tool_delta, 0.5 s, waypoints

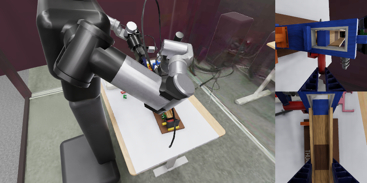R 140 628 693, -11 91 41, 97 0 26, 34. L 58 624 784, 45 50 -74, 14 -86 -49, 13. Camera 821, 0 72 69, 100 0 0

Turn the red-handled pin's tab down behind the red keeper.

R500500500500500500490 L502494501463500489487
